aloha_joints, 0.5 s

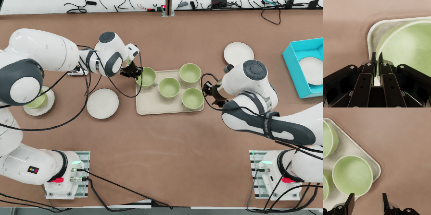R joints 12 -19 40 -155 22 150 79, 287 -184 193, 14 14 -98, -70 -69 -20, 46. L joints -16 27 -15 -125 -8 156 -23, 477 190 51, -2 -20 -98, 0 -98 20, 6. Camera -39 22 1038, 32 2 -95, 0 -100 -2
[-0.288, 0.474, -0.267, -2.176, -0.148, 2.718, -0.406, 0.07, 0.216, -0.332, 0.702, -2.706, 0.387, 2.618, 1.378, 0.52]

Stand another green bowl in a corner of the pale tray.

[-0.307, 0.464, -0.250, -2.191, -0.122, 2.732, -0.427, 0.00, 0.216, -0.332, 0.702, -2.706, 0.387, 2.618, 1.378, 0.51]
